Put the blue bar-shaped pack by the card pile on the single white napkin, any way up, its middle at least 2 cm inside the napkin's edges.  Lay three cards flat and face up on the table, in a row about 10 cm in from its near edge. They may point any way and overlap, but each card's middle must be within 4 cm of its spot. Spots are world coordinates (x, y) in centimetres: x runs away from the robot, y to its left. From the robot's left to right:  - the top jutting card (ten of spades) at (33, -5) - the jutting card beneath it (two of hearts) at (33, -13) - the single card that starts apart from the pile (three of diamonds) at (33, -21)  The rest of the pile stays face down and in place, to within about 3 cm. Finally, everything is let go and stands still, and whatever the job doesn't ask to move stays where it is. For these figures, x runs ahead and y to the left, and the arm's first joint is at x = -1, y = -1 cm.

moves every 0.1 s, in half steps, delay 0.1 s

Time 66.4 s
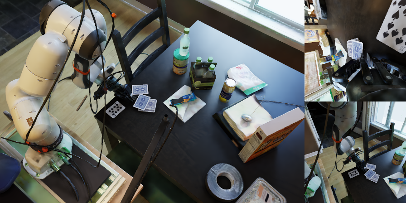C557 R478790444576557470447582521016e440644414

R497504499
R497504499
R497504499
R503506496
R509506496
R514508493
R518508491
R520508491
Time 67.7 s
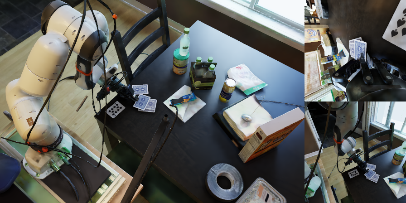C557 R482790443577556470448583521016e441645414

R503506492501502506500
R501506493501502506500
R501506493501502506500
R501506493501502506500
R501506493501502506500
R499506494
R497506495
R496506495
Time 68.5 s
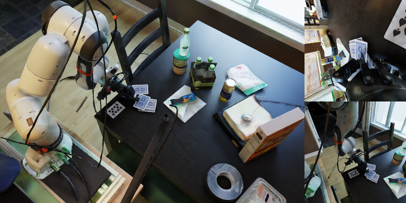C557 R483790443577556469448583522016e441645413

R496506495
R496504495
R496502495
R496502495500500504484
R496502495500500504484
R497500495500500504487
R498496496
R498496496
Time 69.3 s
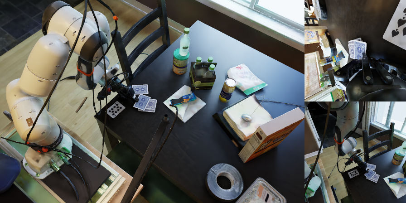C557 R483790442576557469447582523004e440643412

R498496496
R498496496
R498496496
R498496496
R498496496
R498486496
R498478496
R490438489
R480400481
R456376459
R438362439
R446386442496496495497
R463416451495496494497
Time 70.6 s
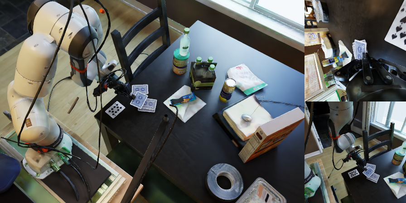C557 R477778439574560470445580525004e433635406

R483444464493496494497
R492464475494498496497
R496474482
R496476487
R498478490
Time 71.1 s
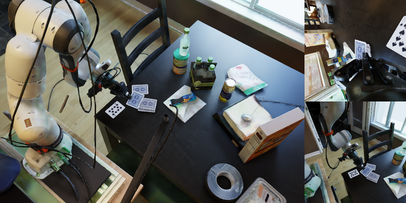C557 R475774436575559470446581523004e425629403

R497480495
R499486498
R499494498
hold
R500504500
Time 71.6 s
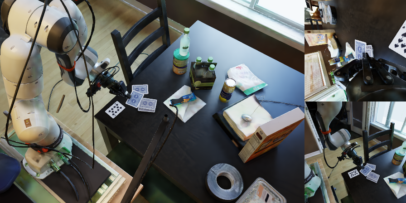C557 R475770435576557469447582521004e423627402

R501506502
R501506502
R500506504
R500504504
R500504504
R500504504
R502504504
R502504504
R502504504
R502504504
R501504502
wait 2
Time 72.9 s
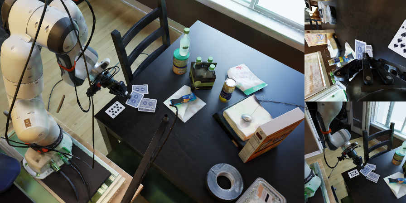C557 R474771435576558469446582522003e423627402

hold
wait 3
R502498499465472515497
R502498499430446529497
R502498499400424541497
R502500499387414547497
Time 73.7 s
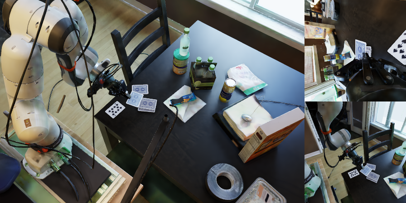C557 R474771435575558469439579498003e423627402

R501500502380408550497
R499500503376404552497
R498502505375402553497
R498502505374400556497
R496502506372400557497
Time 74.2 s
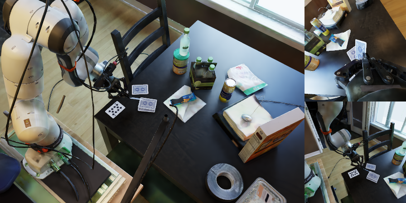C557 R475771435575557467448522418003e424627401

R496502506370398557497
R496502506368396558497
R496502506366396559497
R494502505364394558497
R494502505360394560497
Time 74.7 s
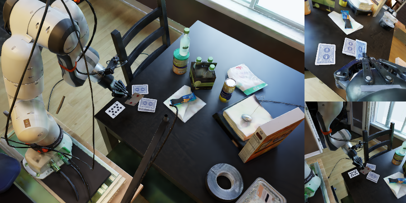C557 R475772435576556468503447415003e424627401

R482500475385424557497
R472498445409458550497
R472496440439482534497
R471510434458500524497
R471526430467508518497
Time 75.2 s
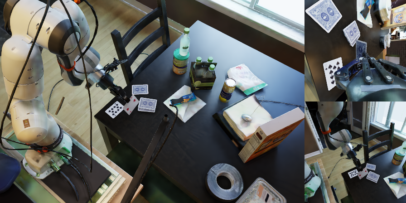C557 R472773429570558459542420458003e425628401

R473528440474510515497
R473538462483506510497
R475542485490504507497
R477540502495504503497
R476540514
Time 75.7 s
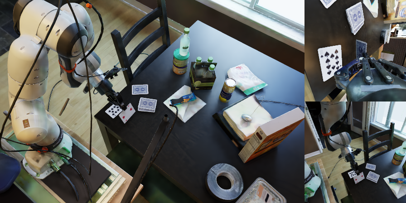C557 R468779421565558450546418465003e430631403

R483528515
R484526517
R483524515
R487520510
R489520505501500497514
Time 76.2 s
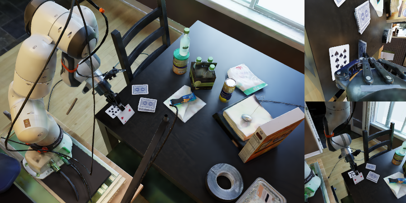C557 R465783424564558449546418466002e435635406

R495518503501500497515
R496520502501500497513
R499520503
R500520504
R500522504
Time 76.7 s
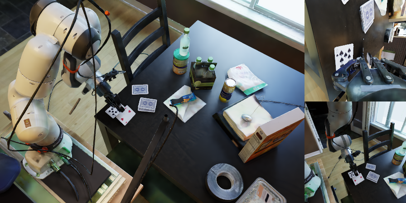C557 R464786424563558449547419465016e437638408

R500520504
R500514504
R500508504
R500502504502498495500
R503498505501498493500
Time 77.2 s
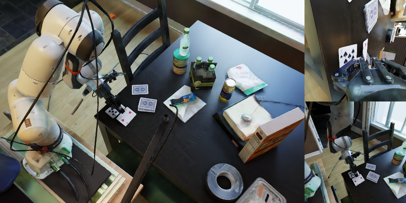C557 R464789424563558449547419465016e439640409

R500498504
hold
hold
hold
hold
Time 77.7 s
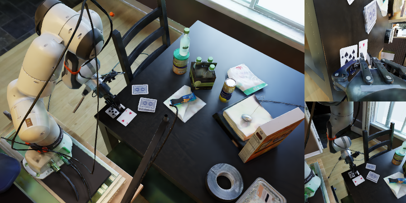C557 R464789425565557450545418465016e439641411

hold
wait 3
R487496510
R472492520
R484476518513506505500
R500460513525514510500
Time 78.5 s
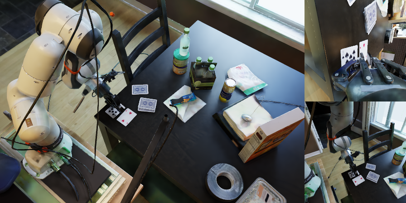C557 R463789426565557450545418465016e438639409

R521452512536520514500
R538444506544526517500
R544446508544526519500
R541450512544526519500
R534460521543526520540
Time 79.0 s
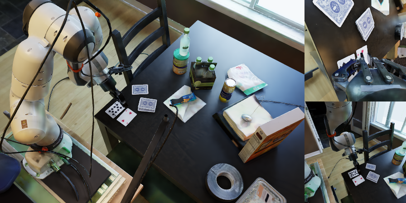C557 R470784431552575458544435438016e434632399

R529468528541526520540
R526476536539526521540
R530482544540528523540
R533488551540528523533
R533492555541530525524
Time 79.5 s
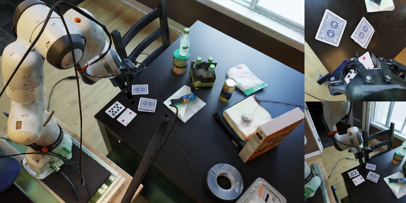C557 R476781437537588469537455419050e431628391

R531498556539530526515
R528504560538532528506
R525512566537532531500
R521518572538532533500
R518522575536532534500
